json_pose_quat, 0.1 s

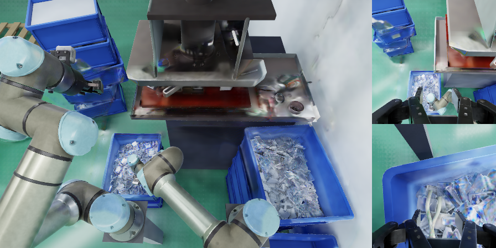R 325 315 -688, -19 -10 -98, 16 98 -13, 61. L 340 320 308, 49 1 -87, 2 -100 0, 52. Camera -114 -21 837, 53 3 -85, 3 -100 -2
{"right": {"position": [0.325, 0.315, -0.688], "rotation": [0.090, -0.084, -0.991, 0.056], "gripper": 0.061}, "left": {"position": [0.340, 0.320, 0.308], "rotation": [0.005, -0.968, -0.008, -0.253], "gripper": 0.052}}

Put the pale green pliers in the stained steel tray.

{"right": {"position": [0.317, 0.316, -0.717], "rotation": [0.078, -0.108, -0.990, 0.042], "gripper": 0.076}}
